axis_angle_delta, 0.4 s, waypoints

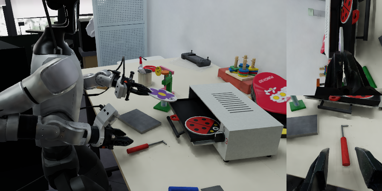R 159 -125 57, 89 22 -40, 23 -97 -1, 41. L 289 33 121, 80 -55 -24, -27 3 -96, 4. Camera -17 -776 510, 30 85 -42, 94 -33 0

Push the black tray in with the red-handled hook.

right position: -1.5 -1.3 -0.1; rotation: -0.30 0.60 -0.74 2.0; gripper: 4.0
left position: 5.7 -2.5 -0.2; rotation: 0.02 0.71 -0.70 6.7; gripper: 0.0
